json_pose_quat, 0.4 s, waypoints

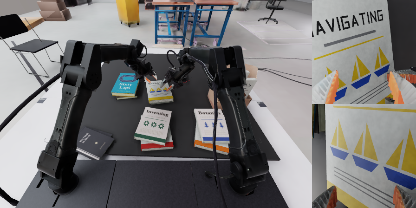R 476 -62 77, -2 64 -77, 20 -75 -63, 47. L 516 11 107, 27 -58 -77, -5 -81 59, 42. Camera -132 -9 539, 72 0 -70, 0 -100 0
{"right": {"position": [0.476, -0.062, 0.077], "rotation": [0.341, -0.935, -0.096, -0.027], "gripper": 0.047}, "left": {"position": [0.516, 0.011, 0.107], "rotation": [0.309, 0.941, 0.017, 0.138], "gripper": 0.042}}

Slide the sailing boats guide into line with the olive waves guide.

{"right": {"position": [0.503, -0.090, 0.087], "rotation": [0.318, -0.937, -0.109, -0.095]}, "left": {"position": [0.498, 0.035, 0.096], "rotation": [0.303, 0.945, 0.033, 0.116], "gripper": 0.047}}
